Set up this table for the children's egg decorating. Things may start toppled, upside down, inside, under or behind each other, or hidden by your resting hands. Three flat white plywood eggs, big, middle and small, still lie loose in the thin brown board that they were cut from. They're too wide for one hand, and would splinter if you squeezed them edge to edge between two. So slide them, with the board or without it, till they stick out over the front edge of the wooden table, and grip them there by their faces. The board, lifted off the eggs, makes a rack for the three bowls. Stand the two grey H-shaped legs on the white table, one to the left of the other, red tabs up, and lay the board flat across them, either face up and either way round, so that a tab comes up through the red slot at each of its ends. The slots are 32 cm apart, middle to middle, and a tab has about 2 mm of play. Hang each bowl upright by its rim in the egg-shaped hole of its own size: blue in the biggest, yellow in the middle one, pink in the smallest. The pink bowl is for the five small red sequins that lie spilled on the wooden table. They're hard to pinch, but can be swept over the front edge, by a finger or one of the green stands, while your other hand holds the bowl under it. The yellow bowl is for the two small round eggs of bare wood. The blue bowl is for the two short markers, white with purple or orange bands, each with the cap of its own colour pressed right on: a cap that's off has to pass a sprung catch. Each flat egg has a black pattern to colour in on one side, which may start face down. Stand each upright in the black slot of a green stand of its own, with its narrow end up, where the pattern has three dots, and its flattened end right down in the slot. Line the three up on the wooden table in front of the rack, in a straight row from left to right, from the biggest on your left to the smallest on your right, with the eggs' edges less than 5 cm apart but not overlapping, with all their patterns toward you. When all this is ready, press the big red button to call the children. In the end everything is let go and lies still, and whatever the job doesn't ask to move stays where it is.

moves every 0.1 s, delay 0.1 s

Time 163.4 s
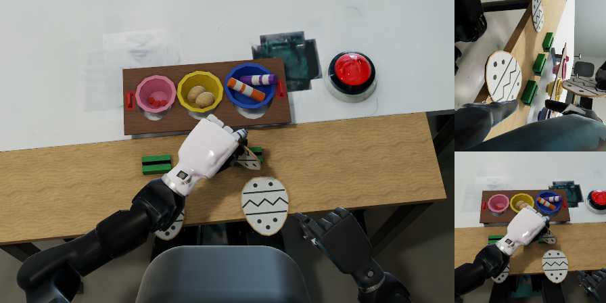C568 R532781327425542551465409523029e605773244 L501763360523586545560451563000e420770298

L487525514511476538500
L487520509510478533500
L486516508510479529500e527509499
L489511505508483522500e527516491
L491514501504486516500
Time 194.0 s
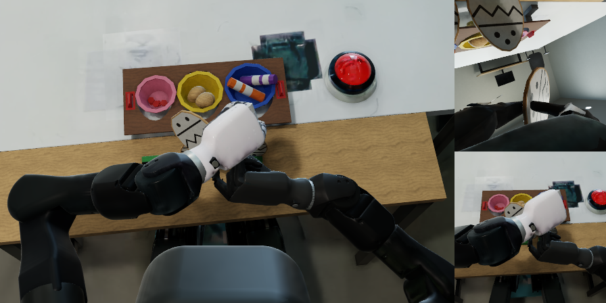C568 R493756350435524572424470442003e588769292 L500736354469578555586498551048e423735322

hold
hold
hold
hold
hold
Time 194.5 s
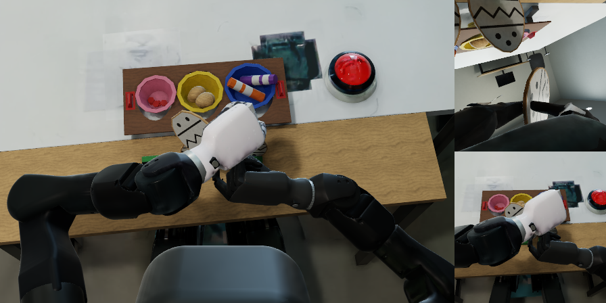C568 R494756351436525572424470442003e588768292 L500736354469578554586499551048e421736321

hold
L494506501500501500500
L489513503501503499500
L484520504501503499500
L481523504500503500500
L482522503
L483519503
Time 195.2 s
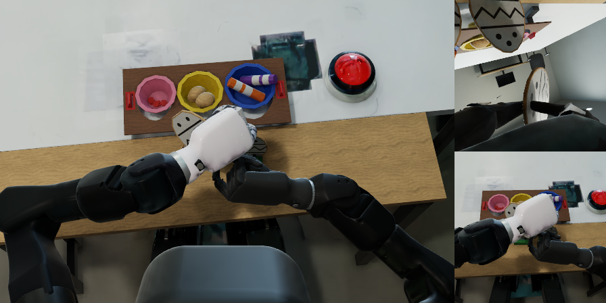C568 R494756351436525572424470442003e588768292 L494742355475578557589496545048e415739318

L487514502
L490512502
L494507501500499501488
L498504500500499501488e496496500
L501502501500500500483e498495501
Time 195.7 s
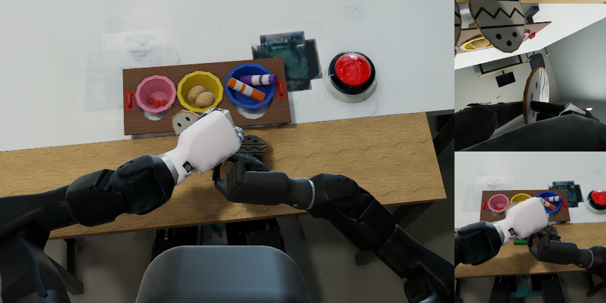C568 R494756351436525572424470442003e588768292 L491747356474579556589497546040e410742315

L502500501501501500488
L502499502501500500484
L502499502501500501489
L501499502501500500482
L501499502501500500486
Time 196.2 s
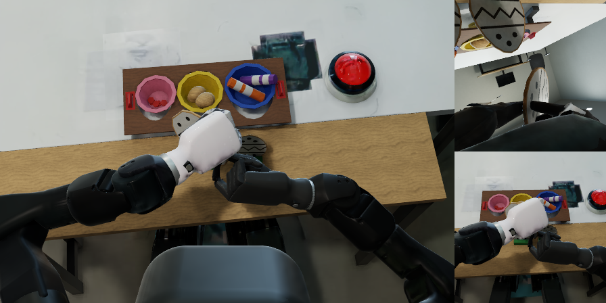C568 R493756350435524572424471442003e588768292 L491747356474578557589496545001e410741315

hold
hold
hold
hold
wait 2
R500500500500500500530
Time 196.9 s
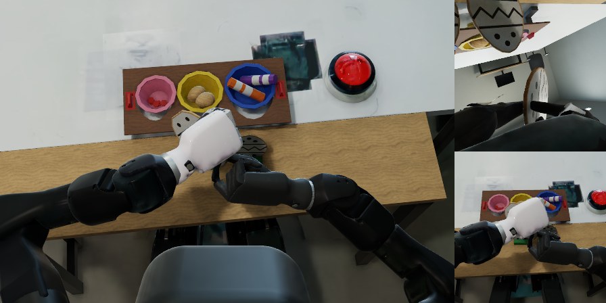C568 R493756350435525572424471442003e588768292 L491747357474578557589496546000e410741315

R500500500500500500530
R500500500500499500517
R500499498500499500505
R500499498
R499499498
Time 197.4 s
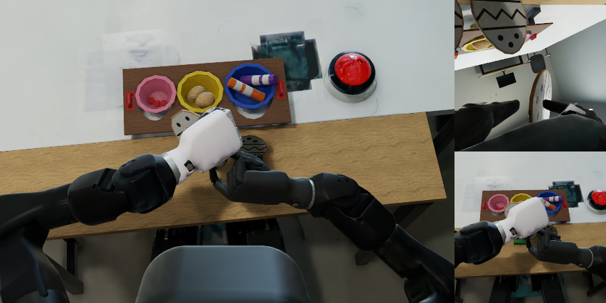C568 R494757351436525572423471443025e589768292 L491747357474578557589496546000e410741315

R499498498
R508497493
R516495488500499501500
R529494487499501502500 L495500499497500496500
R538494487499503502500 L491501498495501492500
R543494506499515505500 L483501497490502483500
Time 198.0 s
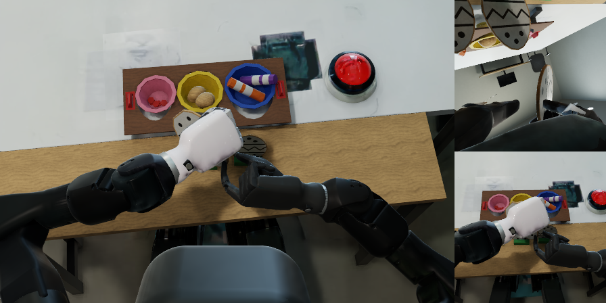C568 R503754347437525573423469444025e594768287 L491746356480580556590492544000e408742313

R544495525497526508500e513508472 L477500496486503475500
R548495535494532513500e502514473 L469498499485500471500
R550493538492533516500 L468498499485499469500
R552490542490534518473 L469498501485497467500
R549488542489532520473 L471498502485494467500
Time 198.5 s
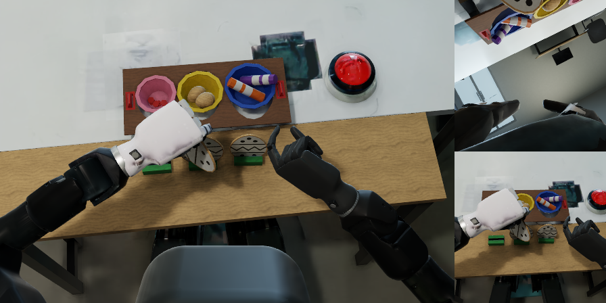C568 R529751366481526595413450496006e595772278 L481740354530589534577456546000e398751300

R546489540487530522500 L471501504485492467500
R543491539486528523500 L471502505486491467500
R538493538485526524500 L471509507486487468500
R535495539484525525500 L472512507487485468500
R528500539483522526500e452499536 L474520506487484468500
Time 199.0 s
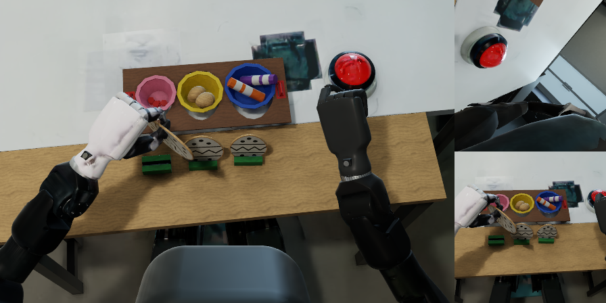C568 R554752386515553583450431553000e581777284 L467738358571565526534435568000e399767285

R523503540482520527500e450492541 L474526506487482469500
R515511539479518528500 L475537506486480471500
R510515540478515528500 L475543505486479471500
R506519540479513528500 L477553503486478473500
R505523540478513527500e467458547 L479559502487476475500
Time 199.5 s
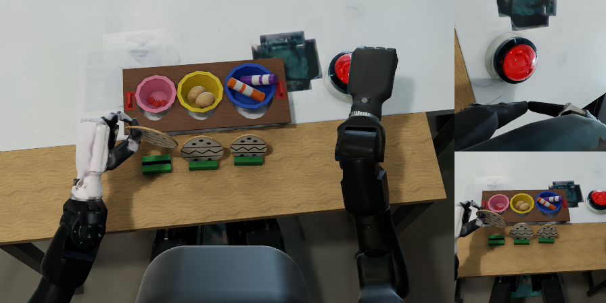C568 R567764403505586550503450586000e564769303 L453753362583532546475448581000e415784269

R499523535480509524500e472457541 L485556500488480480500e555523472
R491520531484505522500 L491548499490484485500e548515480
R490512522489502514500 L494532499494489490500
R494505514493501508500 L497520499497494494500
R497498509498501504500 L498509500499497498500
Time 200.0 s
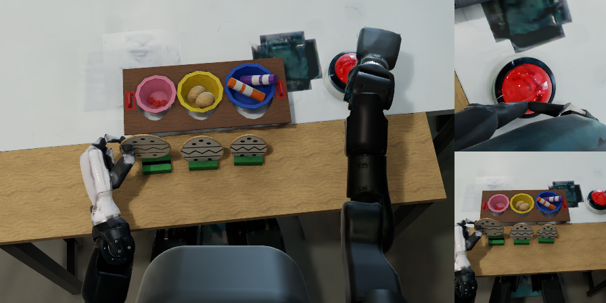C568 R566777415481595524523480595000e556754317 L448772363576521562445468577000e433792260

R500494505 L499503500
R500495503
R500497502
R500497501
R500497501
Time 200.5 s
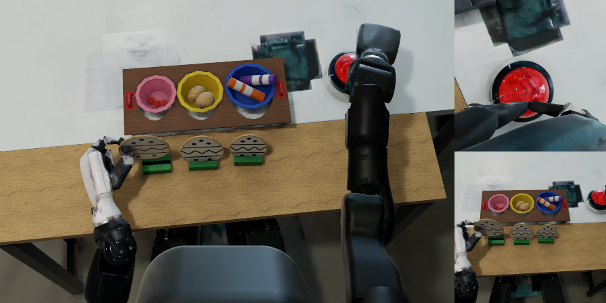C568 R566777416480595524523481595000e556750319 L447773363575521563444468577000e434792260

R500497501
R499498501
R499498502
R500498501
R500498501
R499498501
R500498501
R500498501
R500498501 L503505499499500499500
R500498501 L506510499498500497500
R500498501 L507512500497500497500
R500498501 L508511500498500497500
L505509500e512501497
L503508499e511501497
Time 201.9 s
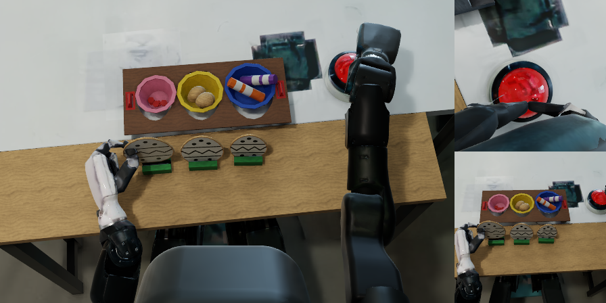C568 R566776416479595524524481595000e556750319 L450777363575520563443472577000e437792259

L500505500
L500502500
hold
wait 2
L500501502
L499500504
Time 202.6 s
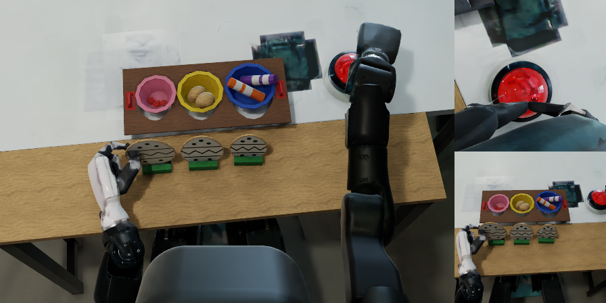C568 R566776416479595525524481595000e556750319 L450779363575520563442473577000e439793258

L498501504
L497501504
L499506501
L502509499
L502511499
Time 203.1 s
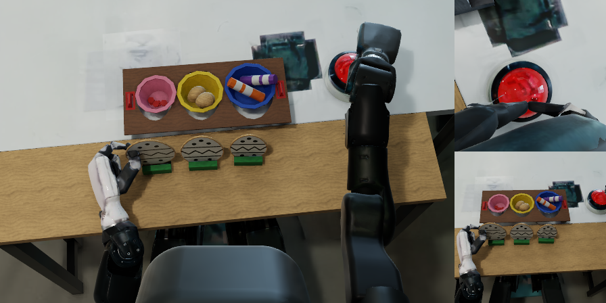C568 R566776416479595525524481595000e556750319 L449781364575520563442473577000e439793259

L502511499
L501507499
L501503499
hold
hold
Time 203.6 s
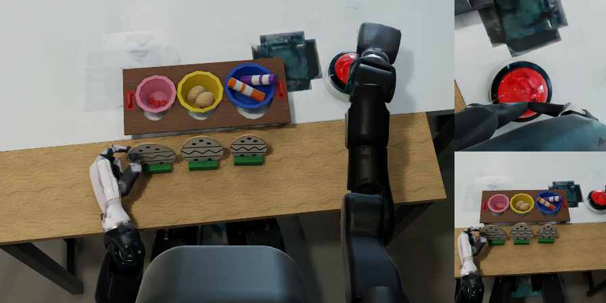C568 R566776416479595525524481595000e556750319 L449784363575520563442473577000e439793258

hold
hold
L500500500500500500534
L500500500500500500534
L500500500500500500520
L500500500500500500505
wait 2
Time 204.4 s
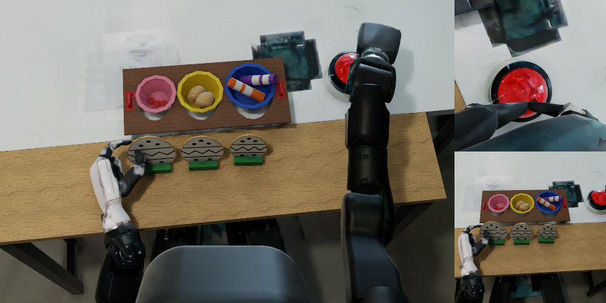C568 R566776416479595525524481595000e556750319 L450784363575520563442473577030e439793258

hold
L494498497
L489496493
L479495489499500500519
L469495487499500501519
